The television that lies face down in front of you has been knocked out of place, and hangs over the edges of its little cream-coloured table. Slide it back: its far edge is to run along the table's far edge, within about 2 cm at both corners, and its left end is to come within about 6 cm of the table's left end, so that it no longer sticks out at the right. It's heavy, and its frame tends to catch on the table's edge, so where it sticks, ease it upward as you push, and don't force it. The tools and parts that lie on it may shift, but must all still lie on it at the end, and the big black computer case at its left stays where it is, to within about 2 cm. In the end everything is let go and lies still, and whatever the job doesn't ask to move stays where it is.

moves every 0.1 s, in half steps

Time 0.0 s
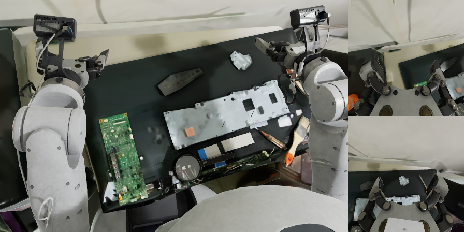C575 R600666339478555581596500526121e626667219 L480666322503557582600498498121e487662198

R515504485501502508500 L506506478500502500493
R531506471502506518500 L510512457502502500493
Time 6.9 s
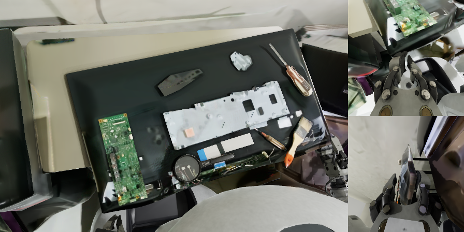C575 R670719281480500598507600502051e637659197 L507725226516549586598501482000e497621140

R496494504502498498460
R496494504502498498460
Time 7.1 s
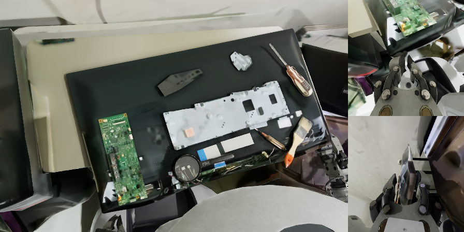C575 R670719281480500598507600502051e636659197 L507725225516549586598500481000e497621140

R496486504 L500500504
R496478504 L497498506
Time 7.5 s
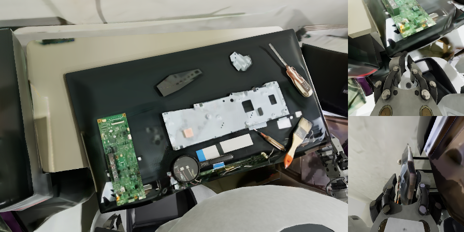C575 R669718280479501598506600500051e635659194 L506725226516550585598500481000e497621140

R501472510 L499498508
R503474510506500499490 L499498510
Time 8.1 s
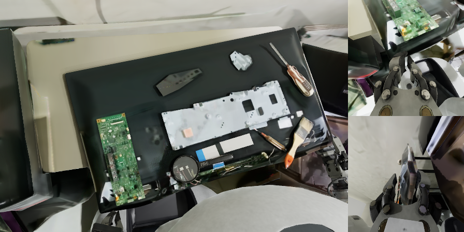C575 R669716280480501598506600500051e634658192 L505725228516550585598500481000e497621140

R495480510 L491496513
R495482508 L491498511
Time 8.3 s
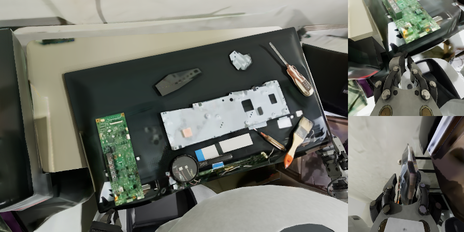C575 R668716280480501598506600500051e634658191 L504725230516550585598500481000e496622140

R495482508 L489498511
R493482507 L489498511
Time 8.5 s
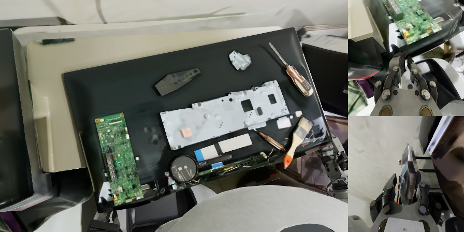C575 R668715280480501598506600500050e633658191 L503725230516550585598500481000e496622140

R493484509e484506500 L489498513
R493484509e484506502 L491498511
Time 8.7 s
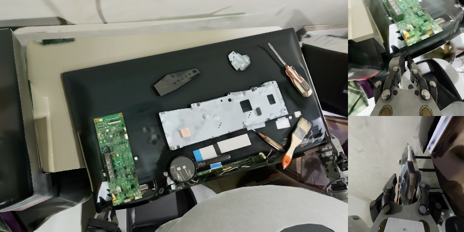C575 R667716280479502598506600500051e632658191 L502725231516550585598500481000e495623140

R495482512506500499490 L489498513
R495480512506500497490 L489496515
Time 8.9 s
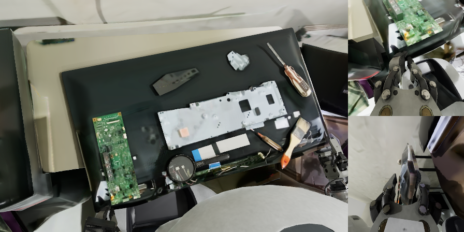C575 R666716280479501598506600500050e631658191 L501725232517550585598500481000e495623141

R495480512506500497490 L488496517
R495482510506500497490 L488494519
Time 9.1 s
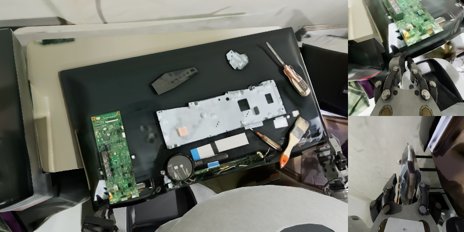C575 R665716280480501598506600500050e630658190 L500725233517551585598499481000e494623141

R497482508506500497490 L486494519
R495482508 L486494521
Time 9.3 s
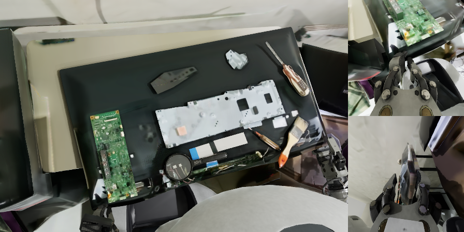C575 R664716280480501598506600500050e629658190 L499725233517551585598499481000e494624141

R497482508504500496490 L486492523
R497482508504500496490 L486492523
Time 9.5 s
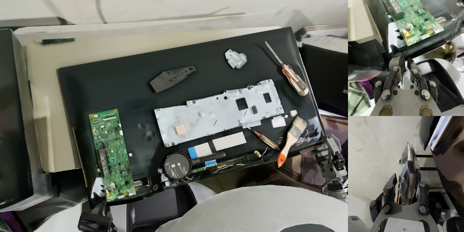C575 R664716280479502598506600500050e629658190 L498725234517551584598499481000e493624141

R497482506506500497490 L486492523
R497482506506500497490 L486492523
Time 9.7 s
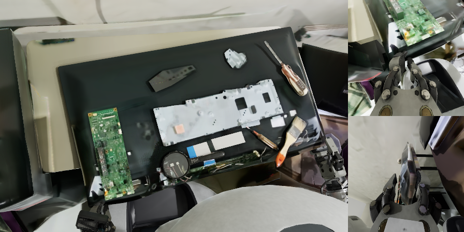C575 R663716280479502598506600500050e628658189 L497725235517551584598499481000e493624141

R497482508506500497490 L486492523
R499482508506500497490 L486492523
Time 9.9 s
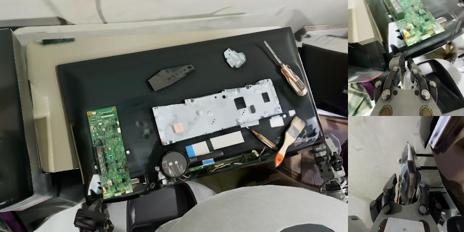C575 R662716280479502598506600500050e628658189 L496725236517551584598499481000e492625142

R499480508506500497490 L488490523
R497480508506500497490e484504502 L486490523
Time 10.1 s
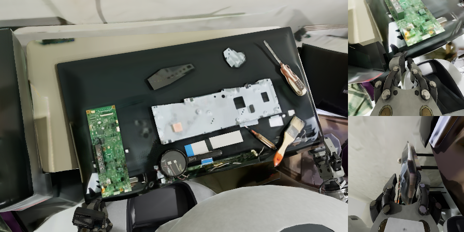C575 R661716279479502598506600500050e628658189 L495725237517551584598499481000e492625142

R497480508506500497490e484504504 L486490525
R499480510506502497490 L486490525
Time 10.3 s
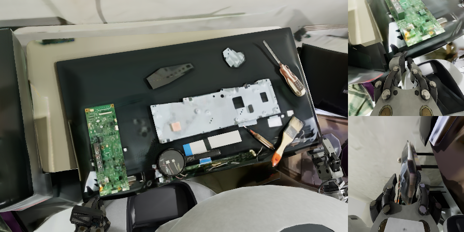C575 R660716279479502598506600499050e626659189 L494725238517551584598499481000e491626142

R499480510506502497490 L488490525
R499480508506502497490 L488492523
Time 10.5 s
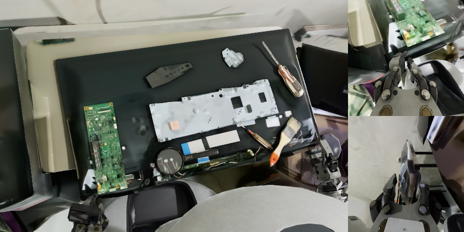C575 R659718278479503598505600498050e625659189 L492725239516551585598500481000e491627143

R500500500500500500490 L500500500500500500500
R500500500 L500500500
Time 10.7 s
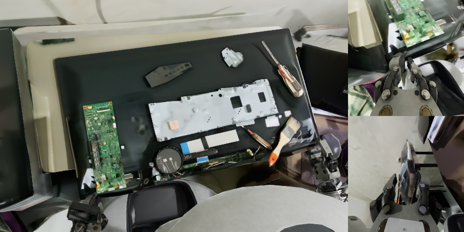C575 R658718278478504598505600497050e625659189 L492725240517551585598500481000e491627143

R512500501
R523486510
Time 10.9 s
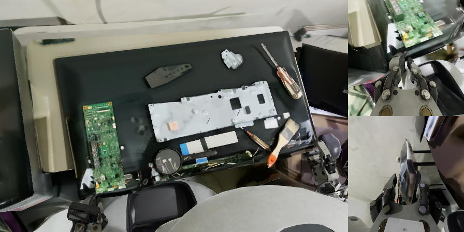C575 R658719277478505597504600495050e625658189 L492725240516551585598499481000e491627143

R533484513504502496490
R541484514504504496490
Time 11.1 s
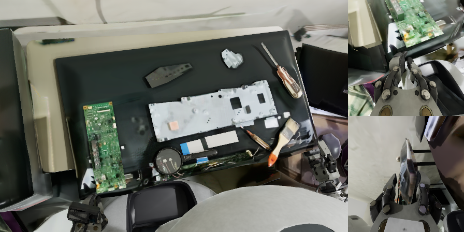C575 R659719278476505597504600495050e627659190 L492725240517551585598499481000e491627143

R539484512506504497490
R533484509506506497490
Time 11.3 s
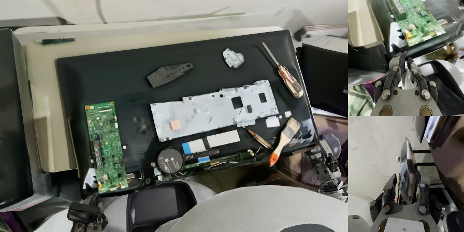C575 R660719278475505597503600496050e628659191 L492725240517551584598499481000e491627143

R529484507504506496490
R528484507504506496490
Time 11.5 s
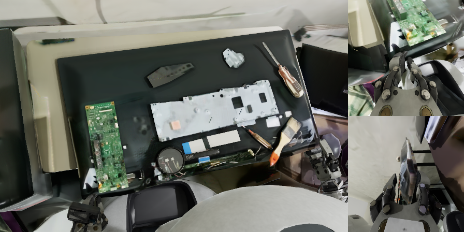C575 R660719278475505597503600496050e628659191 L492725240517551584598499481000e491627143

R528484507504506496490
R524480504504506496490 L498498502
R520478504504506496490 L498500504
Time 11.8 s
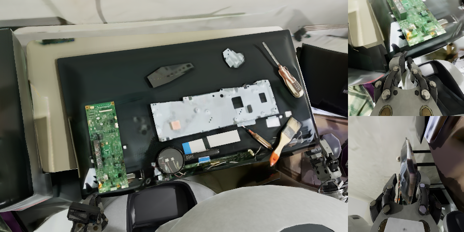C575 R660719278476505597503600496050e628659190 L492725240517551584598499481000e491627143

R518474502504506496490 L497500506
R514474501504506496490 L499498506
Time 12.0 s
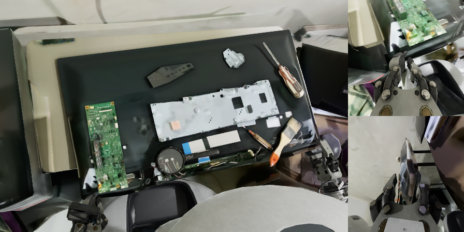C575 R660719278476505597504600495050e627658189 L492725240516551584598499481000e491627143

R512474503506506497490 L497498508
R510478505506504497490 L497498510
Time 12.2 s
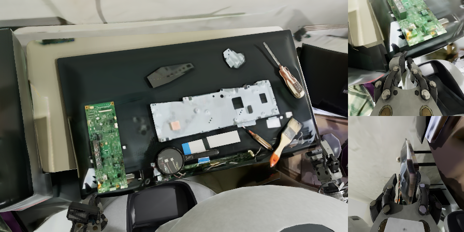C575 R660718278477505597504600495050e626658188 L492726240516551584598499481000e491627143

R507478507504504496490 L495498514
R505478507504502496490 L495496516
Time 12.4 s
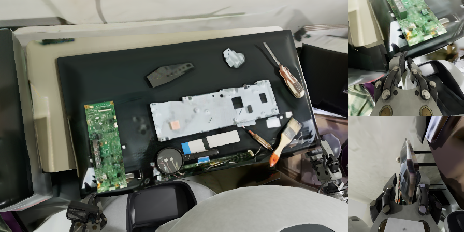C575 R659718278478506597504600495050e625658188 L492726240516552584598499481000e491627143

R505480507506502497490 L493496515
R505482509506502497490 L493496515
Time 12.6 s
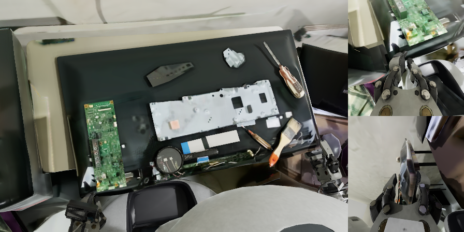C575 R659718277478506597504600495050e625658187 L491726241516552584598499481000e490627143

R503482508506502497490 L490494517
R503482510506502497490 L490494517
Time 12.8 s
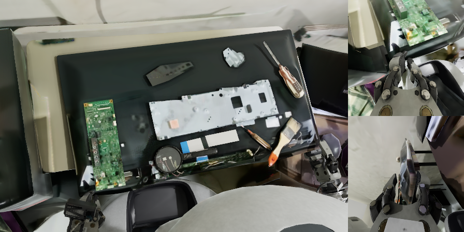C575 R659718277478506597504600495050e624658187 L490726241516552584598499481000e490628143

R503482510506502497490 L490494519
R501480510506500497490 L490494519
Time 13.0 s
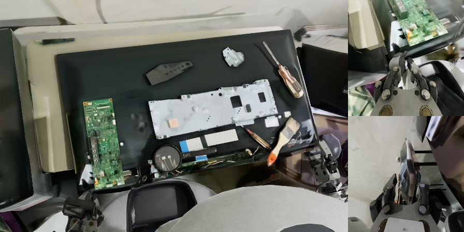C575 R658718277478506597504600495050e624658187 L489726242516552584598499481000e489628144

R501480508506500497490 L490494517
R501482508506502497490 L490494517
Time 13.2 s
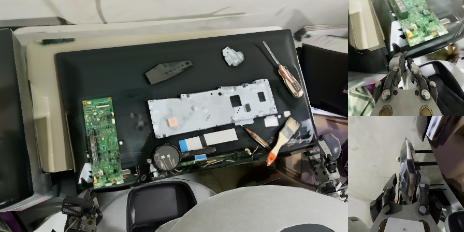C575 R657717277478506597504600495050e624658187 L489726243516552584598499481000e489629144

R501482508506502497490 L490494517
R501482510506500497490 L490494517
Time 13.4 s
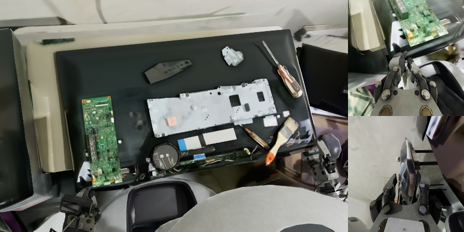C575 R657718277478506597504600495050e623658187 L488725244516552584598499481000e489629144

R501480510506500497490 L490494517
R501480510506500497490 L490494519
